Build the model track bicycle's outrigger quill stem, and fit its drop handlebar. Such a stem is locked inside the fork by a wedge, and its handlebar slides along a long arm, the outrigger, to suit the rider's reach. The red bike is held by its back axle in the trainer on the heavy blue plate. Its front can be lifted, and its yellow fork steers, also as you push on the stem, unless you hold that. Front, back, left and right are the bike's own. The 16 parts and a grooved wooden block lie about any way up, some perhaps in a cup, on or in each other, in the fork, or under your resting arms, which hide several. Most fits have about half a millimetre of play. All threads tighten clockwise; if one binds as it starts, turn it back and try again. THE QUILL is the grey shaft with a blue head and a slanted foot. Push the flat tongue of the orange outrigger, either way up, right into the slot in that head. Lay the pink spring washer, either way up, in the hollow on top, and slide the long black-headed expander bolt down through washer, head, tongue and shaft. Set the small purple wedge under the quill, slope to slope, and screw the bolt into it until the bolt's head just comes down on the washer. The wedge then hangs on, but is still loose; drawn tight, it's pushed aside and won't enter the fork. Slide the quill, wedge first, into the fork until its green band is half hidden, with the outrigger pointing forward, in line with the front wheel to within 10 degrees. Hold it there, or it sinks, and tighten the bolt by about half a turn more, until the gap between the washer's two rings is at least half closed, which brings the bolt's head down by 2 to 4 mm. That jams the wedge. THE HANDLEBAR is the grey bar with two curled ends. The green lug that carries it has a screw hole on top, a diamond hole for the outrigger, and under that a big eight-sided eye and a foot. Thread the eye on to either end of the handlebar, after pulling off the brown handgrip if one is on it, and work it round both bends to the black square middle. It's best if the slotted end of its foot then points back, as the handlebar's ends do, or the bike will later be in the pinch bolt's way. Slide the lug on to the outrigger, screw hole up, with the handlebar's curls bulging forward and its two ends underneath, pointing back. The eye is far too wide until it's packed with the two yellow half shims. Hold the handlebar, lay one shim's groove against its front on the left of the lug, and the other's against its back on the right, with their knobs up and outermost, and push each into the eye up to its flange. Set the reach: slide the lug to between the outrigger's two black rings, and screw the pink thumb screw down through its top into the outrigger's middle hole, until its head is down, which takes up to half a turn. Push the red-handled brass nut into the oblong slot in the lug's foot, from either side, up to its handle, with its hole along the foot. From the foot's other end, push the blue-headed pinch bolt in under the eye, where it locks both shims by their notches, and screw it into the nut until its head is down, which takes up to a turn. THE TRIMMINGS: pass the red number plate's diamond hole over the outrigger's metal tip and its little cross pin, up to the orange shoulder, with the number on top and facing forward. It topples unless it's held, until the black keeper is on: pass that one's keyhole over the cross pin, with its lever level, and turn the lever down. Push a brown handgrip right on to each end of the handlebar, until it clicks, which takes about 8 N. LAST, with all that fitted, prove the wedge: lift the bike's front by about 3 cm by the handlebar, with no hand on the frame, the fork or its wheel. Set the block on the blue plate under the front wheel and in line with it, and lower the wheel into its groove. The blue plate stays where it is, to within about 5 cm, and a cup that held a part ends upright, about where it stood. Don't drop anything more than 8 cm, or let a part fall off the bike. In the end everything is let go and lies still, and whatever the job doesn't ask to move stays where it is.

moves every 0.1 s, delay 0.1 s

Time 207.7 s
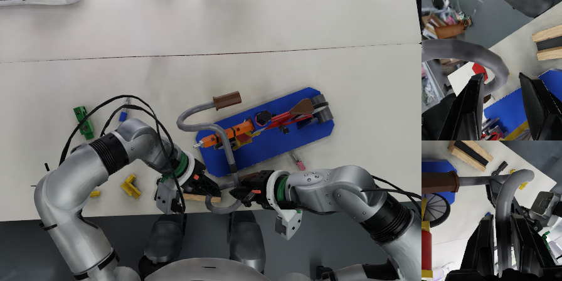C582 R512668251434575502441449438012e575627227 L504686250559571462440570538028e448629250

L504504498
L504504498
L505504497
L503503498
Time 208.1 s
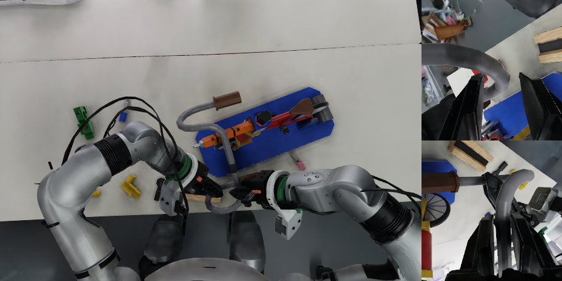C582 R512668251434575502441449438012e575627227 L505688249559571462440570538028e449630251

L502501499
hold
hold
L500500500501500499472
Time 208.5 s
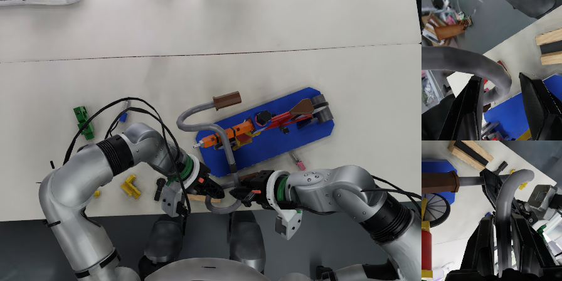C582 R512668251434575502441449438012e575627227 L506688249560571462440570538028e449631251

L500500500501500499472
L499501500501501500486
L499501501501501501487
L500501500501501500487
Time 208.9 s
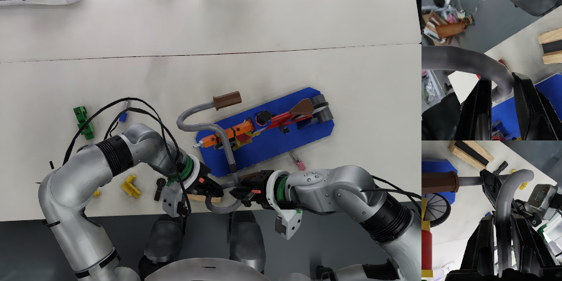C582 R512668251434575502440449438012e575627227 L506688249561570463441571538015e449631251

L500500500
hold
hold
hold
R500500500500500500514
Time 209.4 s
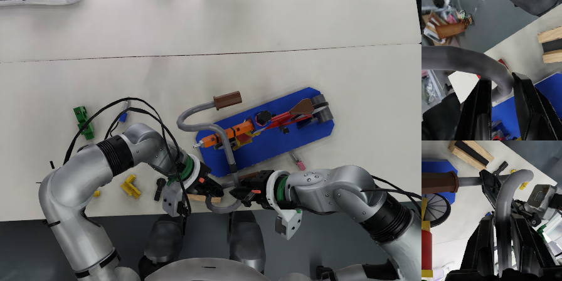C582 R512668251434575502440449438012e575627227 L506688249561570463441571538015e449631251

R500500500500500500510
R501501501500500500506
R502501501 L502498499
R502501501 L502498500
